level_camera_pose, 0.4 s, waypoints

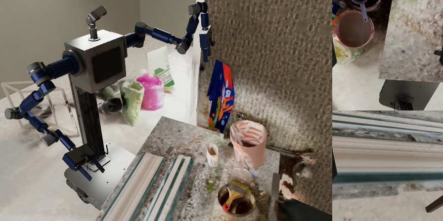R -362 1121 1060, 71 42 -57, -51 -25 -82, 86. L 252 744 1673, 13 99 -4, -28 0 -96, 86. Base. Head 25 50. Camera 1290, 0 56 83, 100 0 0
R410780515571542443449475418086 L563686668513599496472500404086 B500500500 E500500

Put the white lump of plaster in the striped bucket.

R410780515571542444450474418086 B519492490 E500499
